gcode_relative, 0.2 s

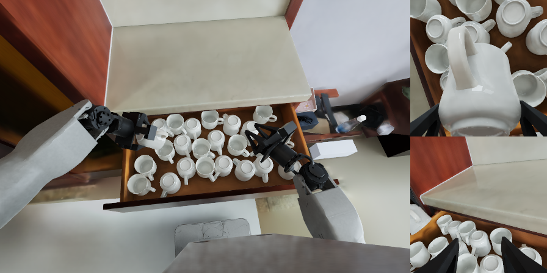R 426 -127 322, 81 58 -12, 54 -81 -24, 42. L 476 232 250, 13 -36 -92, -92 30 -25, 75. Base. Head -6 66. Camera 166 53 897, 40 -4 -92, -10 -99 0

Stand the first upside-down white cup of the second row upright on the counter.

T1 G91 G1 X-11.2 Y49.1 Z0.1 A6.5 B-3.6 C12.9 S34.2
T2 G91 G1 X-10.1 Y-19.7 Z19.0 A-13.3 B4.2 C1.9 S35.3
